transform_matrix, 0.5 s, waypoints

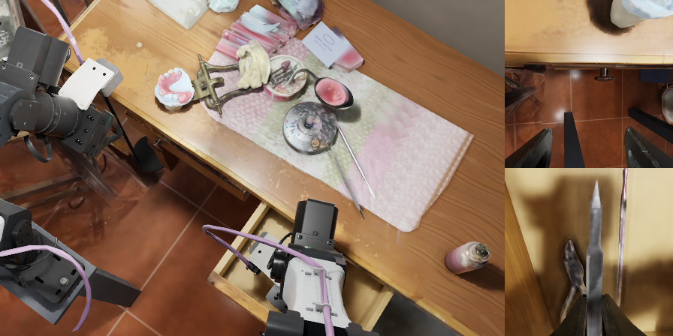R 197 -157 -38, 2 -5 -100, 100 -7 2, 9. L 222 240 58, 37 -17 -91, 0 -98 18, 50. Camera 92 -133 887, 24 16 -96, 56 -83 0
right matrix: 0.074 0.997 0.020 0.197 0.996 -0.073 -0.048 -0.157 -0.046 0.023 -0.999 -0.038; gripper: 0.009
left matrix: 0.928 0.002 0.373 0.222 0.071 -0.983 -0.171 0.240 0.366 0.185 -0.912 0.058; gripper: 0.050

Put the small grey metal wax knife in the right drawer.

right matrix: 0.032 0.994 0.106 0.212 0.999 -0.032 -0.004 -0.143 0.000 0.106 -0.994 -0.058; gripper: 0.000
left matrix: 0.928 0.003 0.373 0.222 0.072 -0.983 -0.172 0.240 0.366 0.186 -0.912 0.058
